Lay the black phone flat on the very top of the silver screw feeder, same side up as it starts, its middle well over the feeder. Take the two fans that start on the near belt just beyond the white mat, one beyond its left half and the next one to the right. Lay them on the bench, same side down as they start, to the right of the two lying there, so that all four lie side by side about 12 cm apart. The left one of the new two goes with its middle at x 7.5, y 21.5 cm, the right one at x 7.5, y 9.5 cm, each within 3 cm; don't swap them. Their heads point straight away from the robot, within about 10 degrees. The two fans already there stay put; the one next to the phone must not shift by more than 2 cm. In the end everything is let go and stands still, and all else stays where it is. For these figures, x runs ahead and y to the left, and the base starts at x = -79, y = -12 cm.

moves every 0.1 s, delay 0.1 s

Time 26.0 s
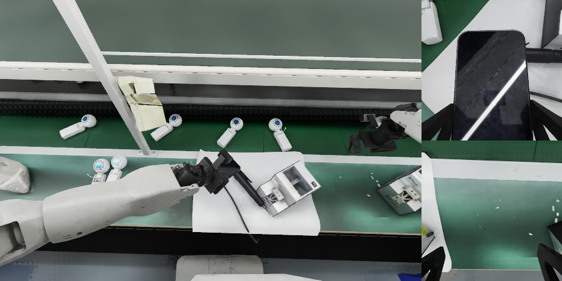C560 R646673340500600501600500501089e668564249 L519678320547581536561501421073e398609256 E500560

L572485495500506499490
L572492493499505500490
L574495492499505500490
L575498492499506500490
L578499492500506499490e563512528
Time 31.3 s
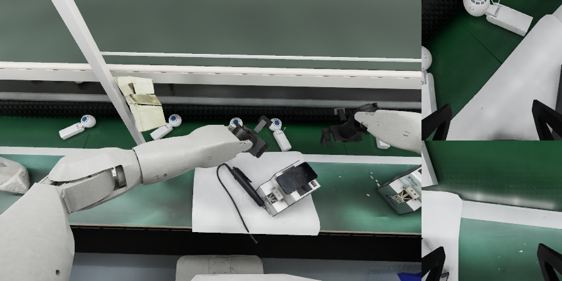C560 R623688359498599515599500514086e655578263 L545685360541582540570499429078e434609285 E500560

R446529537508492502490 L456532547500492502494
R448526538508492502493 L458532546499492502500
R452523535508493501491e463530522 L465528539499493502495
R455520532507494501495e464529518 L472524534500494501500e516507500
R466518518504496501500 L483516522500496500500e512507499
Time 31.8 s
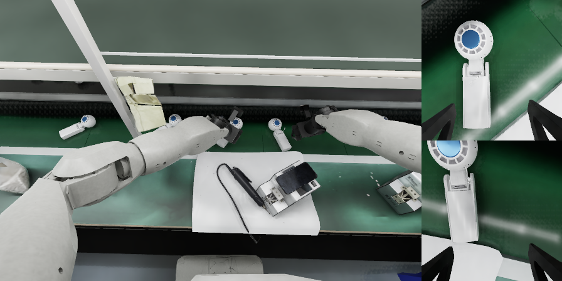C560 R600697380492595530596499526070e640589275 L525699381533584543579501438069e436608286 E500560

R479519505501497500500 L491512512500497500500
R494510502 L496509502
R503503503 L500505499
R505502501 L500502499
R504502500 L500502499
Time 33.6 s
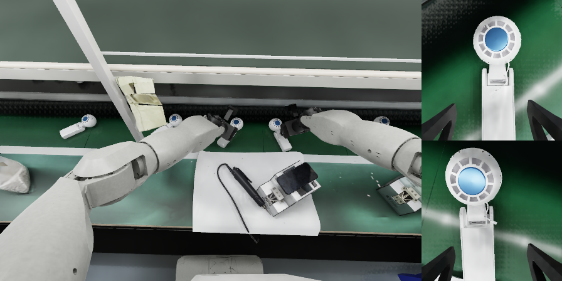C560 R594708384492595531596499528070e627597281 L525709386534583544579500439069e447611287 E500560

R491530503e470523503 L509526505
R495524504e474520501 L507521504
R496522501 L506518503
R496517498 L505513501
R497510499 L503509500
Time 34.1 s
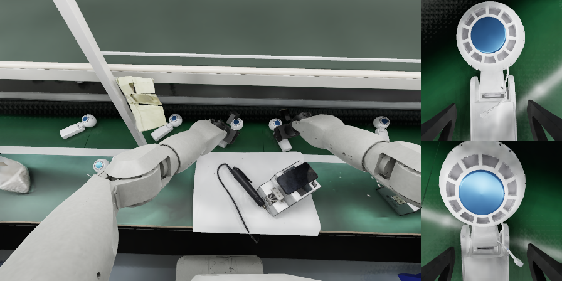C560 R592719386491595531596499529070e616603283 L527718388533584543579500439069e460613287 E500560

R497506499500500500460 L502505499500500500460
R498504499500500500460 L500503500500500500460
R499503499500500500470 L499502500500500500470
R499503499500500500483 L498502500500500501482
R500503499500500500483 L499502500500500501482
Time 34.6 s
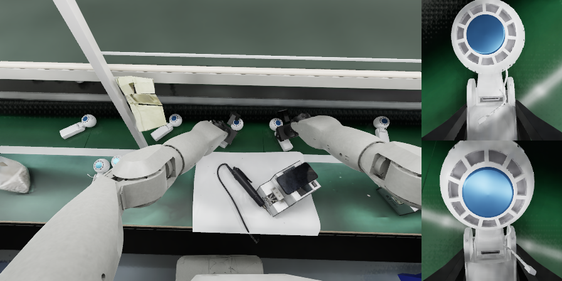C560 R591719386491595531596500528043e615604283 L528719388534583543579500439043e462613287 E500560

R500503499499500500483 L500502500500500500482
R500494499 L499494500
R499486499 L499486500
R499474500 L500473500
R502466500 L497464505
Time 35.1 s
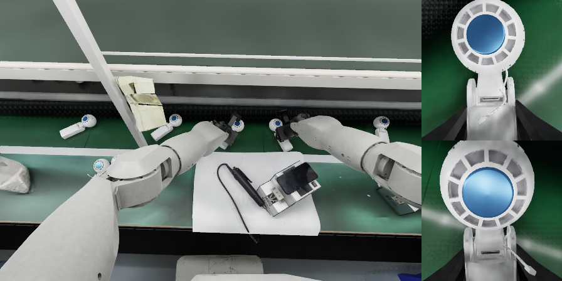C560 R591717384492595531596498529043e618602282 L528716385533585542578500438043e457613287 E500560

R504462500 L497458508e470495502
R504460506 L497458509e474496500
R502473507 L499477504
R500487506 L500495498
R499497502
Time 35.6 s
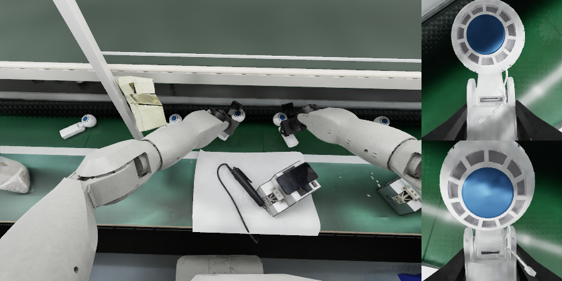C560 R592704384492595529596499529043e628597280 L527701388533584543579501438043e447610287 E500560

R498499502
R499499502 L502499501
L502498502
L501498503
L501498503
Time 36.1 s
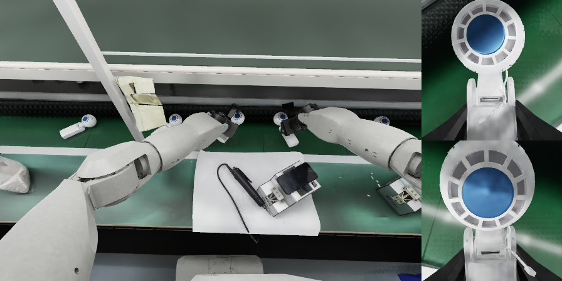C560 R592704384492595529596499529043e628597280 L527703386533584542578500438043e447611287 E500560

L501498503
hold
hold
hold
hold
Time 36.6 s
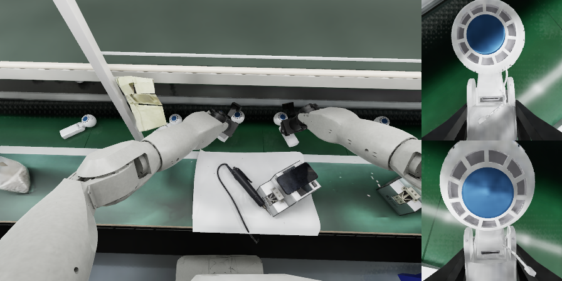C560 R592704384492595529596499529043e628597280 L527702387533584543579500438043e446611287 E500560

L500502499
L500502499
L500502499
L500502499
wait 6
L493500496500498500490
L487500491500496500490
L473500480500493500490
L458502474499490501490
L447505464498488501490
L441505459498486501490
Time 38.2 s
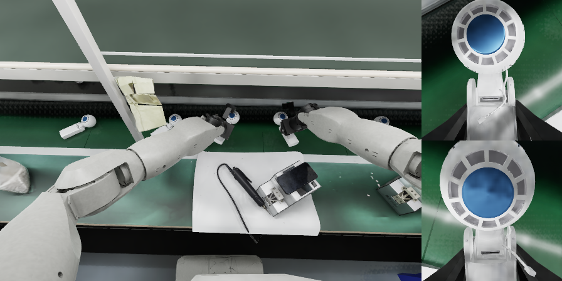C560 R592704384492595529596499529043e628596280 L516698379527583549587501450043e432614278 E500560

L441504456499486500490e449516451
Re502496503 L442503456499486500490e453514449
Re502496503 L440505454499486501490e455510449
R500499502 L443507450498487500490
R500499502 L442508452498490501490
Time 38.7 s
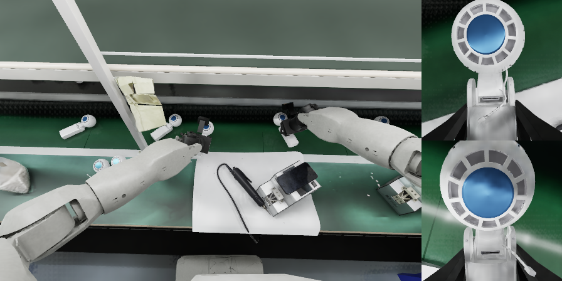C560 R592704384492595529596500528043e628596281 L492697363516583554596500471043e412618259 E500560

R500503498 L442509455499491501490
R501504497 L443505459500491501490
R500503499 L443506460500491501490
L444508457499492501490e467488456
L444509456499492501490e470486455
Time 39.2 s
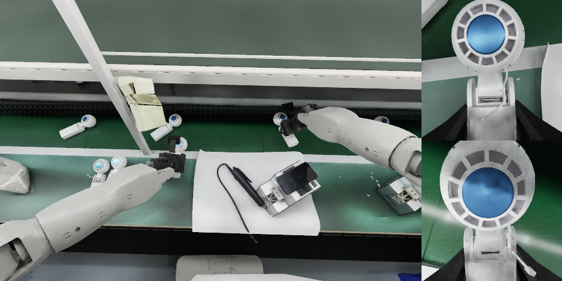C560 R592704384492595529596499529043e628596281 L463699341507583555599499489043e392612238 E500560

L448515459499492501490e475487461
L455524459498494501490
R494501496 L465534472498496501490
R486500493498500500490 L475537485
R469498487496499500490 L488531497500499500490
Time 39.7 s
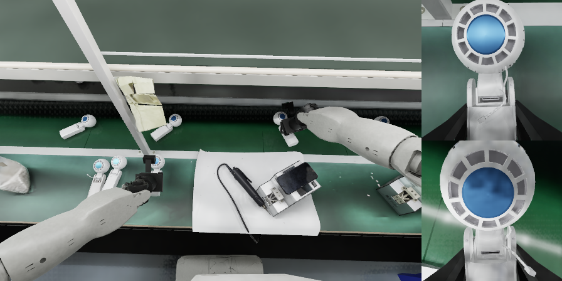C560 R590703384492595529596499528043e628596281 L444709327501584554600500499043e384608225 E500560

R458498482494499500490 L496526499
R442497476493499501490 L503518499
R434497473492499501490 L504512499
R431497471492499502490 L501508500
R433498470492499502490 L500508499
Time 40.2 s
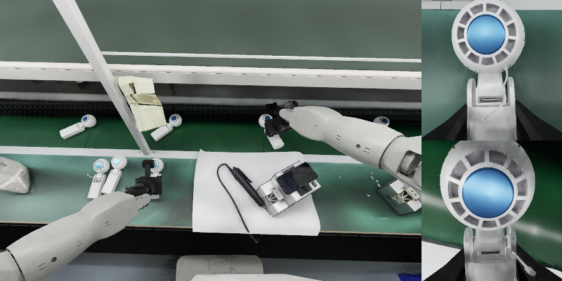C560 R569698377493598521596501527043e624598282 L443716327500584555600500499043e386611225 E500560

R435501467491499501490e478507510 L499507498499500500514e504506497
R436502467491499500490e475505513 L499506497499500501514e503506496
R435501468496499502490 L500506496499500501513
R433494475501502506490 L500505495
R436499469503504507490 L500495494
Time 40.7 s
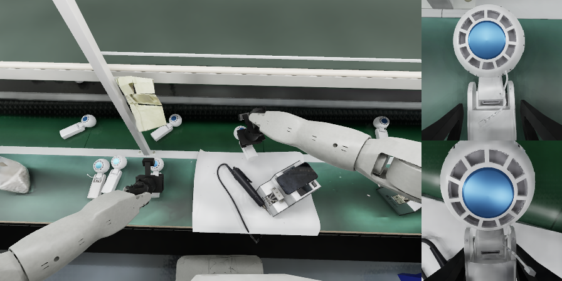C560 R539698362491599510597506525043e614602285 L443715329500583556600499500056e387612225 E500560

R440506463504504507490e488515494 L499485493
R441511457504503507490e488517492 L499469493
R442510457503503507490 L494458494
R439506462504504508490 L475462494
R437506461504504507490 L459471494
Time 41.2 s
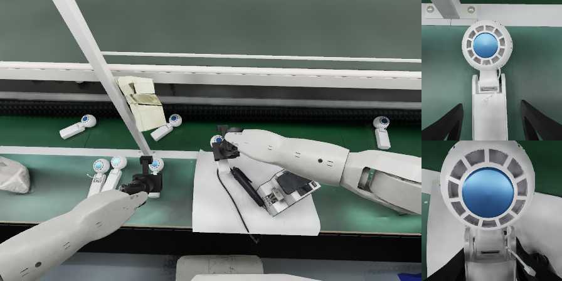C560 R508700344480596521597517517043e606611281 L443700326502583556600499499056e380604222 E500560

R438506461505504507490 L441487493
R438505461505504508490 L436495493e477468485
R445512463503504505490 L442499495e483475487
R453520467502505502490 L449503492
R465529476500506497490 L466505491
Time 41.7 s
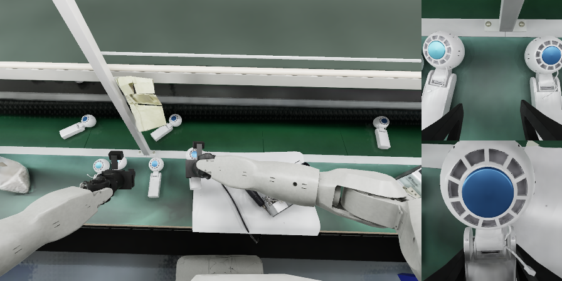C560 R481702330474591532597524509043e592621276 L416694325500583556600500499056e370590218 E500560

R477537482498507493490 L476502495
R488535490498507492490 L488502498
R493527494498507493490 L495503499
R496517497499504496490 L498503499
R496509499 L499502499
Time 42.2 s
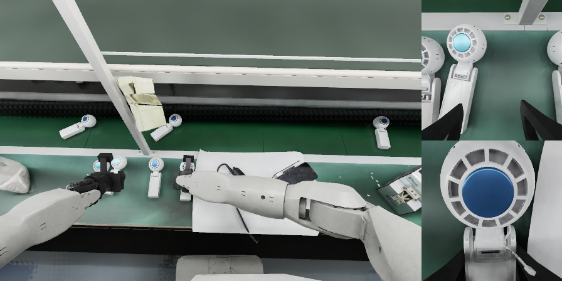C560 R476716325489594531599513497043e578626272 L411695324500583555600501499056e368586216 E500560

R499509498 L499502499
R500509497e499499503 L500503499
R501508498e499499504 L500503499
R502508497 L499502499
R503506499 L500502499
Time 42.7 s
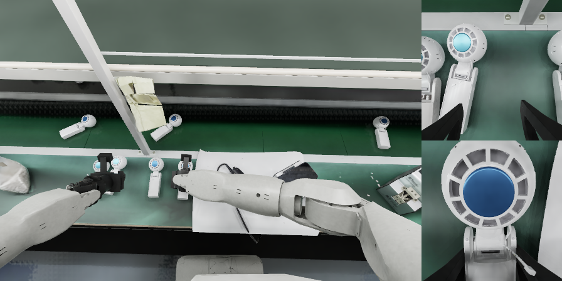C560 R475716327488594532599514497043e575625273 L410695324500584555600501499056e368586216 E500560

R502505497
R502505497
R502505497
R502505497
R501505497
R502505497499500500515
R501505497499500500515
R502504498500500500513
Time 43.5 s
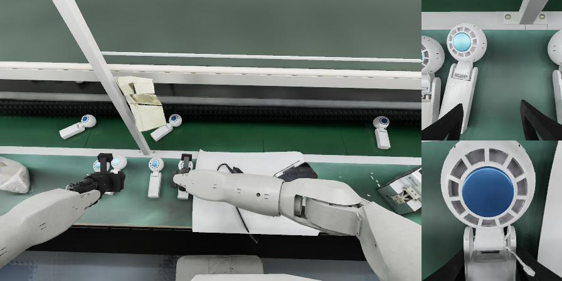C560 R475717327488594532599514497050e575625273 L410695324500584555600501499056e368586216 E500560

hold
hold
hold
hold
R499490501501496502500
R499479500501493505500
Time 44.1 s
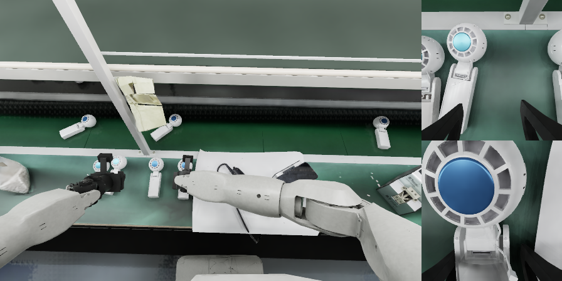C560 R475717326487594532599514498057e579625273 L410695324500584555600501499056e368586216 E500560

R505467498502490508500
R512460500503489508500
R525461498503491506500
R531465493502494505500
R527476491501496504500
